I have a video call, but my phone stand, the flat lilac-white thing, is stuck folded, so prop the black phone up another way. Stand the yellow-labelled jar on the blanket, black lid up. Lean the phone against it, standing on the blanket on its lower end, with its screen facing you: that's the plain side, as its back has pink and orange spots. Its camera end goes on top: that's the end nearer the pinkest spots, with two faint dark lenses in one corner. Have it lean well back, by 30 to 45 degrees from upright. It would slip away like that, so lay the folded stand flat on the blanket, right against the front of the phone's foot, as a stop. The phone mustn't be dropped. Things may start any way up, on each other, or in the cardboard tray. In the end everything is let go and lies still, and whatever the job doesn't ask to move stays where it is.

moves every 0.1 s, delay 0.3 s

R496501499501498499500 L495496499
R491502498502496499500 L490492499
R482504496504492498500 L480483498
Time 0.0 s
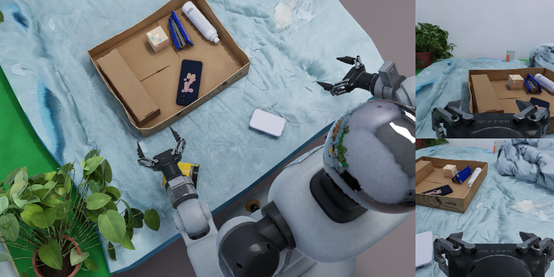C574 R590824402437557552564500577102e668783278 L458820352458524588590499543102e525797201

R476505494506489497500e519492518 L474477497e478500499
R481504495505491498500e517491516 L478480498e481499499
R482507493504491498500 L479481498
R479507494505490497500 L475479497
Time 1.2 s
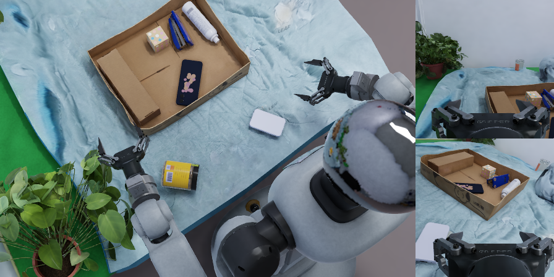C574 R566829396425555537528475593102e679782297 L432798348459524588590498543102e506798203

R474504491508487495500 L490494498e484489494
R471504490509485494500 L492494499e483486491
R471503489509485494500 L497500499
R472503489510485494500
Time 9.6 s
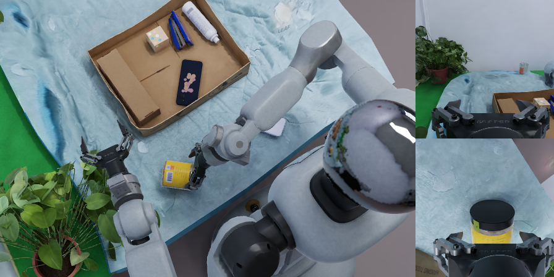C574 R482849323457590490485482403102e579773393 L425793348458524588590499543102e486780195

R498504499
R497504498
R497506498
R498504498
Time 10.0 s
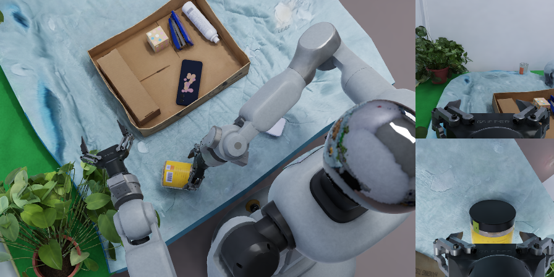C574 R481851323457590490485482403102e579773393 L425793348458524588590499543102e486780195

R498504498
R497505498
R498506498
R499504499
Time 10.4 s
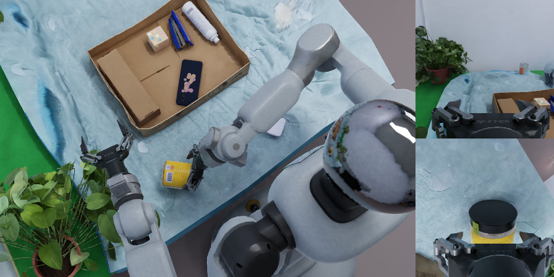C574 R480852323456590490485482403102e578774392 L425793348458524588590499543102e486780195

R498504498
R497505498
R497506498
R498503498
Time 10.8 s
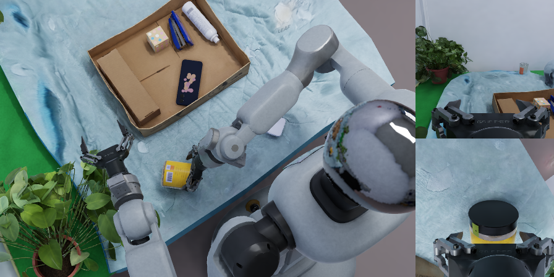C574 R480854323456590490485482403102e578775391 L425793348458524588590499543102e486780195

R498503498e500507495
R497505498e500508495
R497504498
R497501499
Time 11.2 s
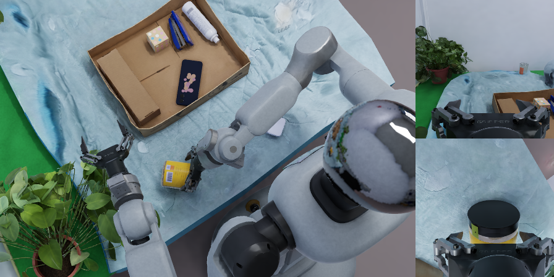C574 R479856323457590490486482403102e577775391 L425793348458524588590499543102e486780195

R498499499
hold
R499499499
R499499499
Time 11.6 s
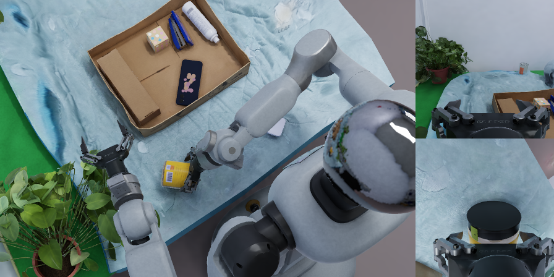C574 R478857323457590490485482403102e577777390 L425793348458524588590499543102e486780195

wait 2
R500499499500500500460
R500499499500500500460
R500500499501500500460
R500500500501500500460
R500500500500500500460
R500500500500500500460
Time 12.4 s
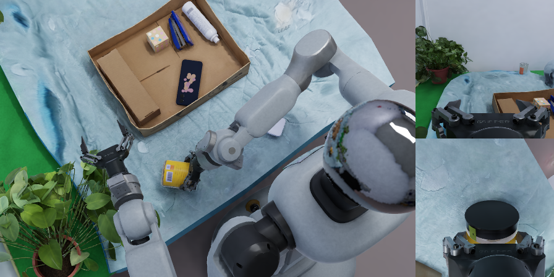C574 R478857322457590491485483403084e577777389 L425793348458524588590499543102e486780195

R500497500
R500495500
R500486501500501500490
R499479502499502501490
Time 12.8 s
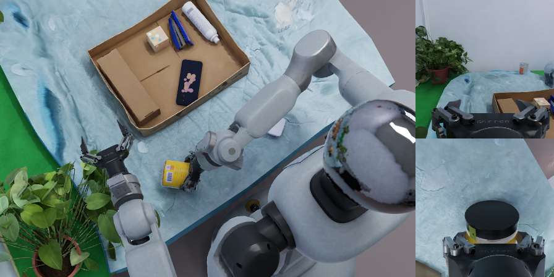C574 R478857322457590490485483403084e577777389 L425793348458524588590499543102e486780195

R499477505496504502490
R502480508493507501490
R503487513491510501490
R504492514489512502490
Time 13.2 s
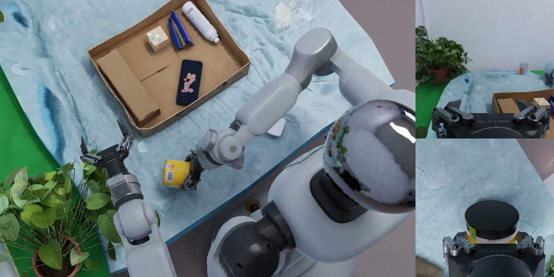C574 R479851322456589489483480404084e579776391 L425793348458524588590499543102e486780195

R507496513487513501490
R507496512486513501490
R506495513487513502490e535513500
R507496514487514502490e535513498
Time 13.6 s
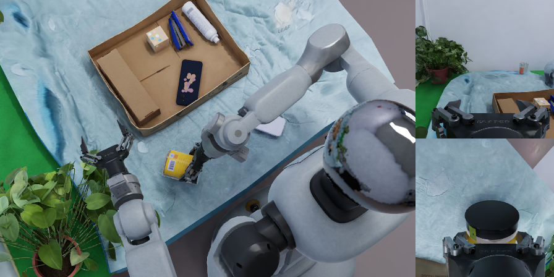C574 R481848327453587484470467411084e587777393 L425793348458524588590499543102e486780195

R507496512486514501490
R507495513487513501490
R506495513487513502490
R506495513487513502490
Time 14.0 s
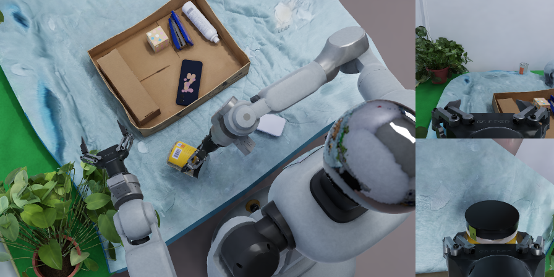C574 R484847332448582476453448429084e603782394 L425793348458524588590499543102e486780195

R507496513487513501490
R506495514487513501490
R506496514487513502490
R506496514487514502490e529508489
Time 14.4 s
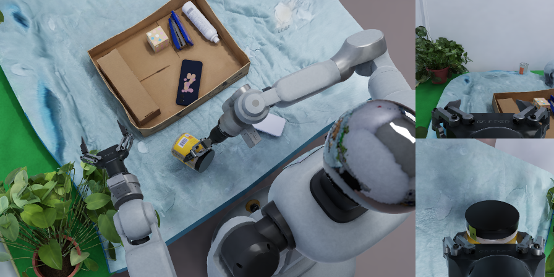C574 R487845337441576472442436450084e615785392 L425793348458524588590499543102e486780195

R508496513487514501490e528508488
R507495513487513501490
R506495513487513502490
R506495514487513502490
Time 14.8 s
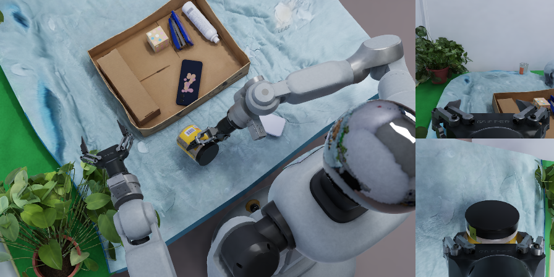C574 R490845342435570470436428472084e625786389 L425793348458524588590499543102e486780195

R507496513487513501490
R506496515488513501490
R507495514488513502490
R507495514487513502490
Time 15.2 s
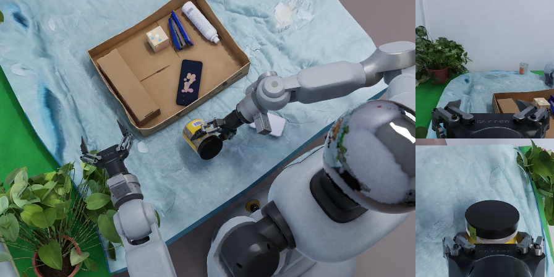C574 R493843348427562471434425502084e636788385 L425793348458524588590499543102e486780195

R507496513487513501490
R506496514488513501490
R507495513487513502490e519504485
R507495514487513502490e519504484
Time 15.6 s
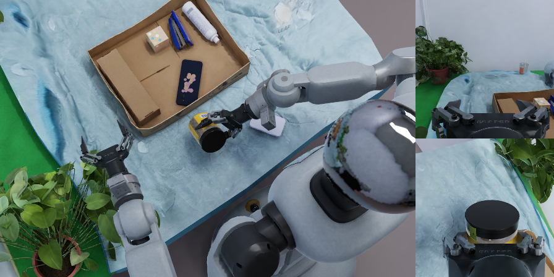C574 R496842354421556474439427529084e645788381 L425793348458524588590499543102e486780195

R507496514487513502490
R506495514488513502490
R507496514488513501490
R507495513487513501490
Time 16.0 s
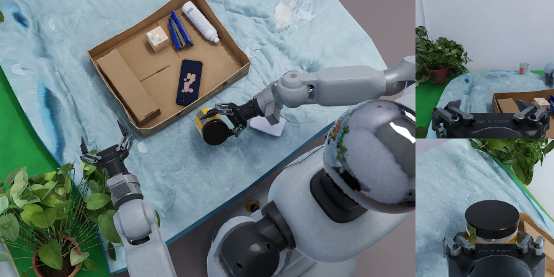C574 R498841359416550479447432551084e651789376 L425793348458524588590499543102e486780195

R507495514487513502490
R507495514488513502490
R507496514488513501490
R507495513487513502490
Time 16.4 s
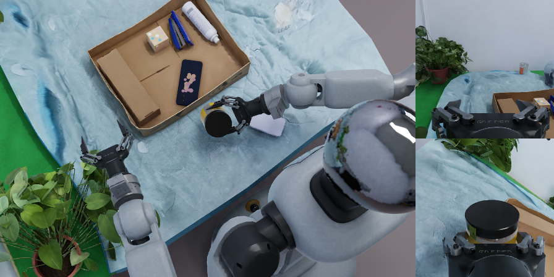C574 R501840365412546487460444572084e657789371 L425793348458524588590499543102e486780195

R507495513487513502490
R507496513488513501490
R507494513488513502490e509505484
R507494513488513502490e508505483
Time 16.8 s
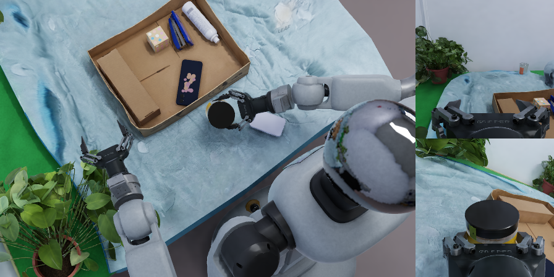C574 R505839371409542497479461590084e662789366 L425793348458524588590499543102e486780195

R506495513487513502490
R505493513487512502490
R506494513488512502490
R506494513488513502490
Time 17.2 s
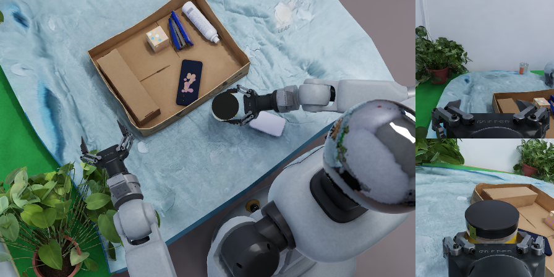C574 R508839377409542507498478598084e665790360 L425793348458524588590499543102e486780195

R505499510490511502490
R503503508492508502490
R501508505495504501490
R500509504
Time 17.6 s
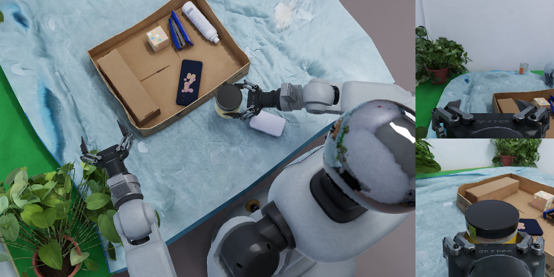C574 R511838382411542516515495599084e667791356 L425793348458524588590499543102e486780195

R499507502e498506493
R499506499500501501490e498506492
R499504500
R499502501
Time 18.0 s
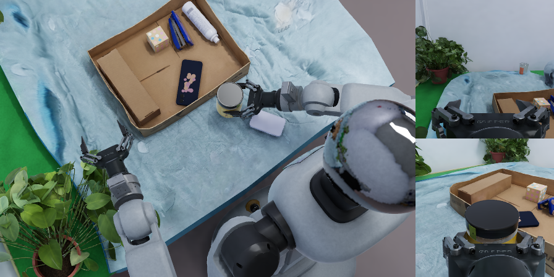C574 R512842383411542517519499598084e667793353 L425793348458524588590499543102e486780195

R499502500
R499503499
R499505499
R499503498
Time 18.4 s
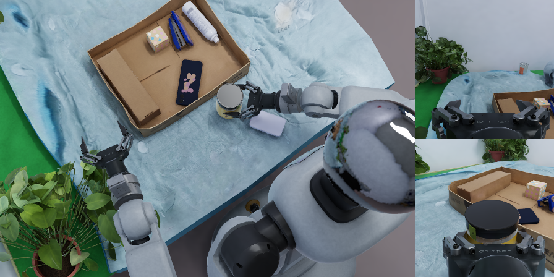C574 R512844384411542518520500598084e666794351 L425793348458524588590499543102e486780195

R498500498
R498498498
R498498499
R499498499
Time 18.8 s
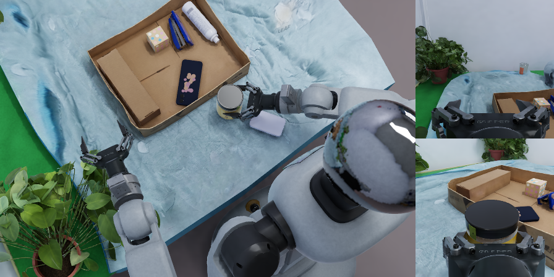C574 R512846384411542519520500598084e666794351 L425793348458524588590499543102e486780195

R499498499
R499498499
hold
hold
R499501500
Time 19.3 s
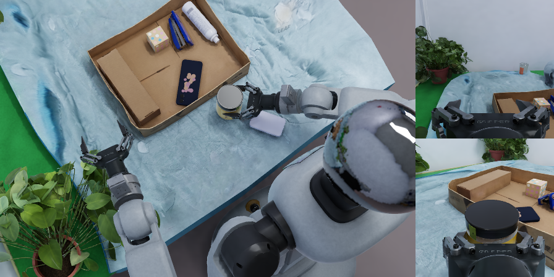C574 R512845384411542518520500598084e666794351 L425793348458524588590499543102e486780195

R499504500
R500507500
R500507501
R500507501
R500506501
R500506501
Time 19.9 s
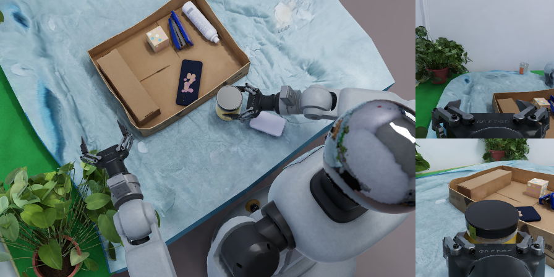C574 R512847383411542518520500598084e666795351 L425793348458524588590499543102e486780195

R500507500
R500500500
R500500500500500500490
hold
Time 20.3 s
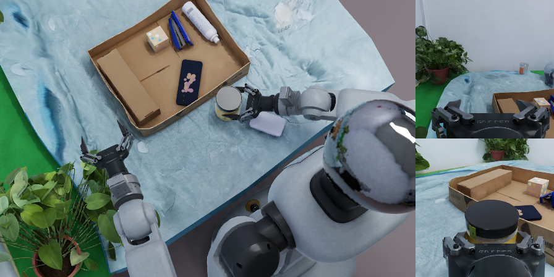C574 R511848384410541518520500598084e665795351 L425793348458524588590499543102e486780195

R501502501
R501502500
hold
R501501500500500500519
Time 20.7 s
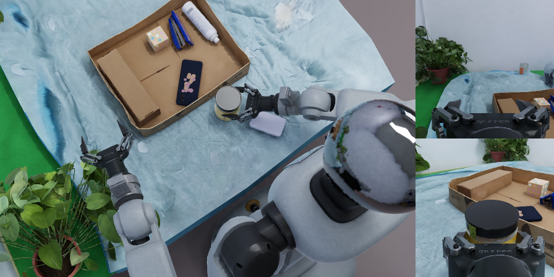C574 R511848384410540518520500598084e665796350 L425793348458524588590499543102e486780195

R501501500500500500519
R500501500500500500517
R501502500500500499506
hold
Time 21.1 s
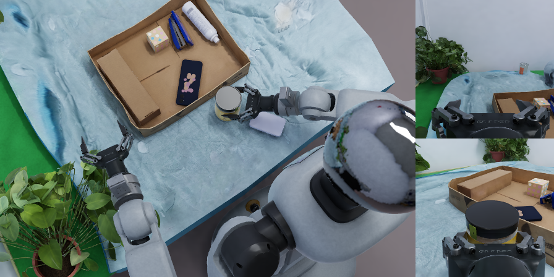C574 R511848383410540518520500598096e665796350 L425793348458524588590499543102e486780195

hold
hold
hold
hold
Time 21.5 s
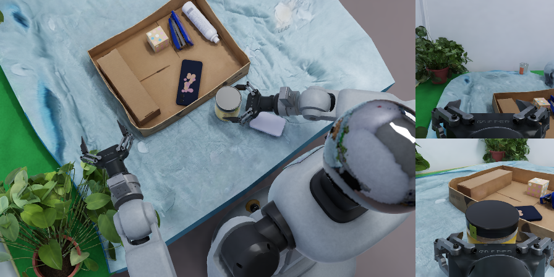C574 R511848383410540518520500598101e665795350 L425793348458524588590499543102e486780195

hold
R502498500
R505497499
R511493498
R517489498
R524484497
R528482496
R528475495499501501500
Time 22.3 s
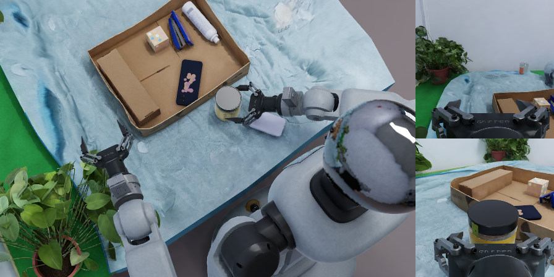C574 R515846382411541518519499598101e669791351 L425793348458524588590499543102e486780195

R526469495497501502500
R520460494495501503500
R515454496493502503500e519463503
R511449494491501502500e517460506
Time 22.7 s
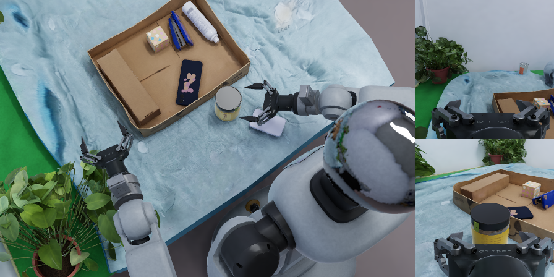C574 R526836380410540518520503598101e679778351 L425793348458524588590499543102e486780195

R511449494490501501500
R513455493490499498500
R515463491489498495500
R515476491491497490500e450349575
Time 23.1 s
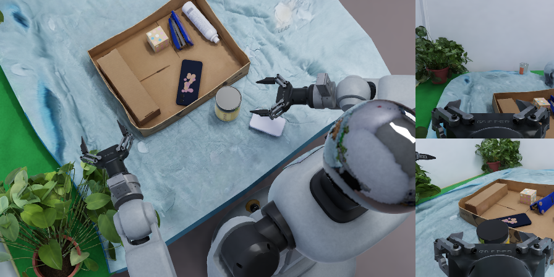C574 R532817378409540515523517596101e684755358 L425793348458524588590499543102e486780195

R515491486493494485500
R517503490496495483500
R515506494497497484500
R512513494499497483500
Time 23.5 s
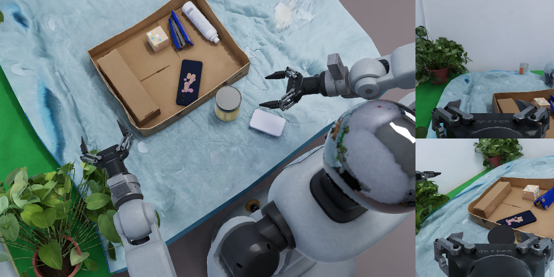C574 R538807374415552505523530593101e677718375 L425793348458524588590499543102e486780195

R510516496501497483500
R509523494501498483500
R509527494502499483500
R508531493502499484500
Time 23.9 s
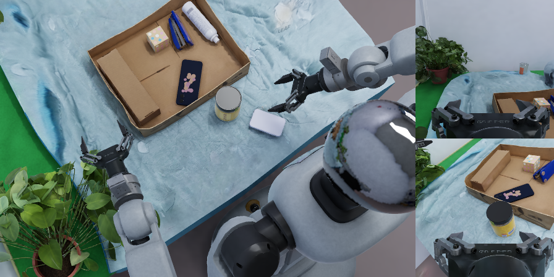C574 R544812372429570501527527592101e668702379 L425793348458524588590499543102e486780195

R507534493503499484500
R504523496502499490500
R502523496501499492500e468510519
R505530499503502490500e460515522
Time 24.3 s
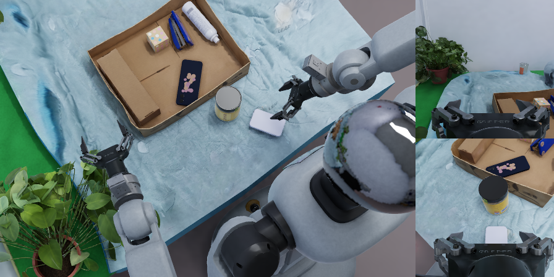C574 R550826371451587503533515593101e650699390 L425793348458524588590499543102e486780195

R505531496502501490500
R503526495501500492500
R501521500502501494500
R501516499501501495500
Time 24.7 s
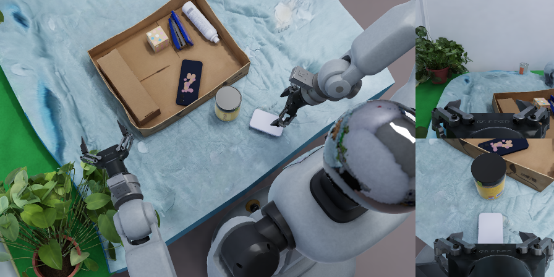C574 R552837369463593506535508593101e634702399 L425793348458524588590499543102e486780195

R500513499501500496500
R499511501501500497500
R500509500
R500505501501501499500
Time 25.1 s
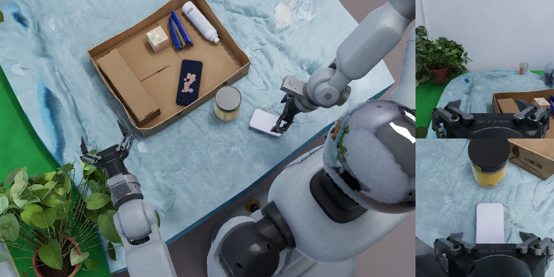C574 R553843368470595508536504593101e624705403 L425793348458524588590499543102e486780195

R500505501
R499505500501500498500
R500506501
R498506501500500499500e496508503
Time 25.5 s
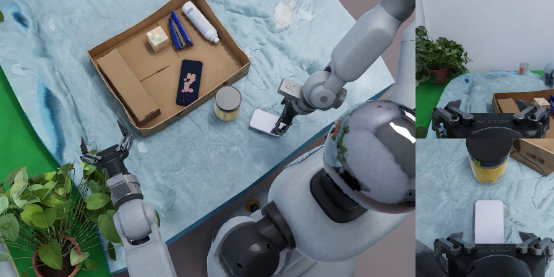C574 R554847368473596509537502593101e619708404 L425793348458524588590499543102e486780195

R499504501
R499501501
R499500501
hold
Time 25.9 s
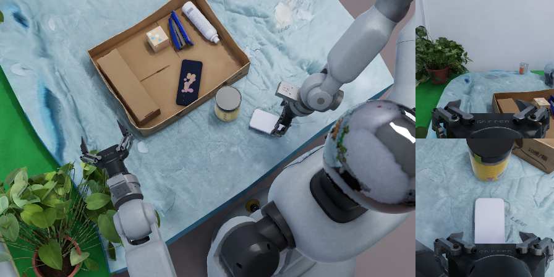C574 R554849368475597509537501593101e617709405 L425793348458524588590499543102e486780195

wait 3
R499503501501501500485
R499505501501501500485
R499506499500500499489
R498506500
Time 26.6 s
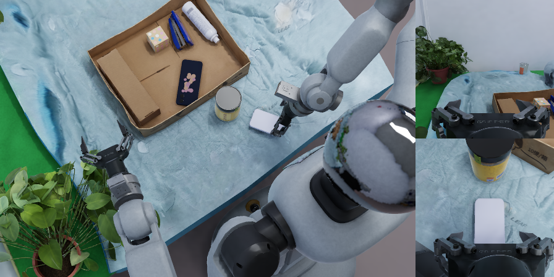C574 R553849369475596510538500593098e616711406 L425793348458524588590499543102e486780195

R498506500
R499506500
R498506501
R498506501
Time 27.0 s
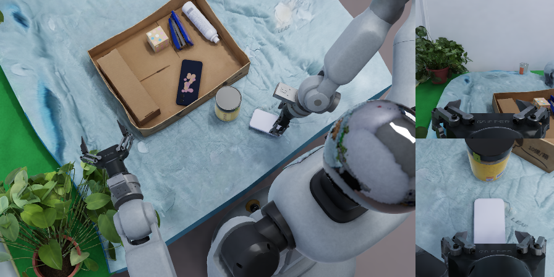C574 R553852368476597510538500593087e614713406 L425793348458524588590499543102e486780195

R498505500
R498506499
R498506500
R498506500
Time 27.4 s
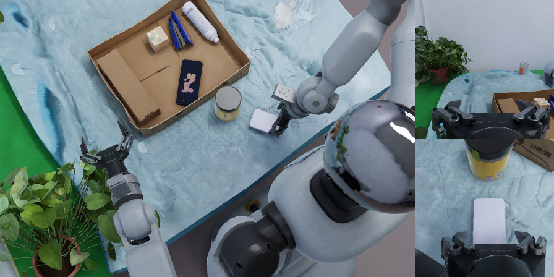C574 R553854369476597510538500593087e613714407 L425793348458524588590499543102e486780195

R498506500
R498506500
R498505501
R498505501
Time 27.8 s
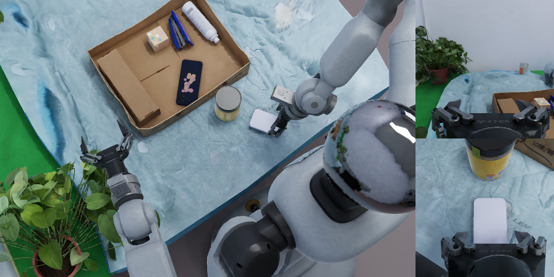C574 R552857369476597510538500593087e611716407 L425793348458524588590499543102e486780195

R498506500
R498506499
R498506500
R497506500
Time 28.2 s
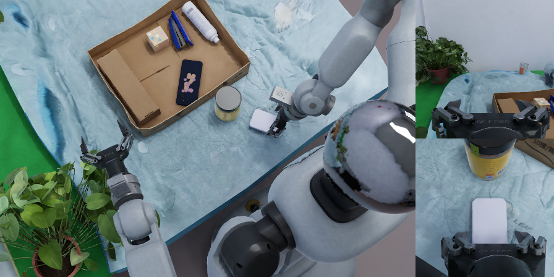C574 R552858369476597510538499593087e610718407 L425793348458524588590499543102e486780195

R497504500
R498502499e503504501
Re504503501
hold
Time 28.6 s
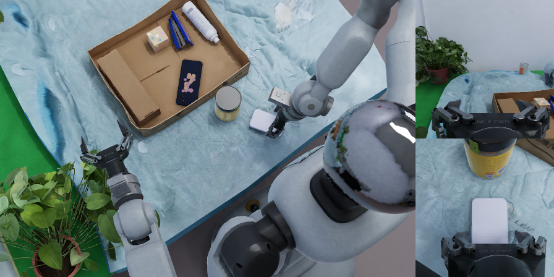C574 R551861369477597510538499593087e609720408 L425793348458524588590499543102e486780195

hold
hold
R500500500500500500460
R500500500500500500460
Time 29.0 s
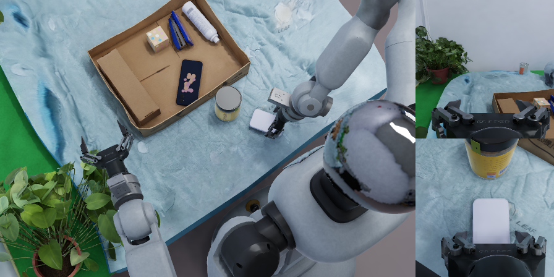C574 R551861369476597510538500593087e609721408 L425793348458524588590499543102e486780195

R500500500500500500460
R500499500500500500460
R500499500500500501460
R500500500500500501460
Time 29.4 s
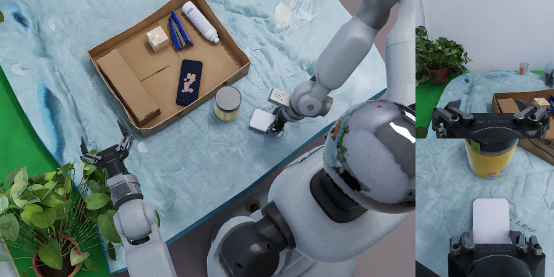C574 R551861369476597510538500593067e610721408 L425793348458524588590499543102e486780195

R501497499
R501494499
R500486499
R499480499500499500490
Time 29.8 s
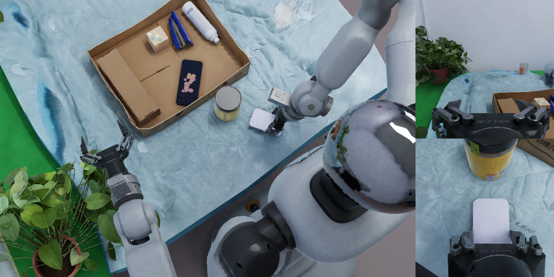C574 R551861369476596510538500593067e610720408 L425793348458524588590499543102e486780195

R495479495500493500490
R492481492500489501490
R489487488500485501490
R489493486500482501490
